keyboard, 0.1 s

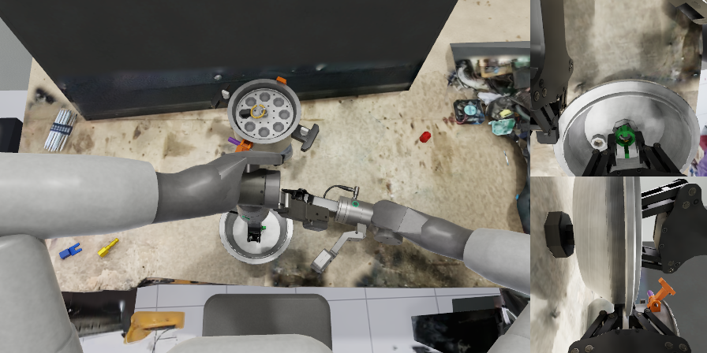R 16 783 244, -97 0 26, 0 -100 1, 5. L -22 789 172, 0 100 -2, -9 -2 -100, 23. Camera 849, 0 94 34, 100 0 0

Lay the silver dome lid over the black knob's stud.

R> x5 L> f1 x23
